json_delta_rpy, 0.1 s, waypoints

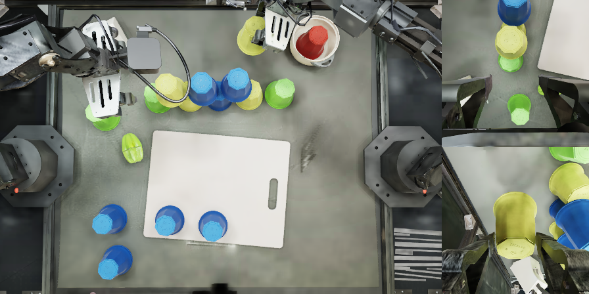R 297 -81 154, 6 39 -92, -98 17 1, 52. L 158 170 235, 3 -27 -96, -99 -14 0, 54. Camera 2 1 850, 5 -1 -100, 0 -100 1

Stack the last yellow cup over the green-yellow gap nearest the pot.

{"right": {"position": {"x": -8.1, "y": -12.6, "z": 8.0}, "rotation": {"roll": 0.2, "pitch": -0.6, "yaw": -1.2}, "grip": 0.66}, "left": {"position": {"x": -3.4, "y": 21.7, "z": -7.0}, "rotation": {"roll": -0.1, "pitch": 0.1, "yaw": 0.7}, "grip": 1.00}}
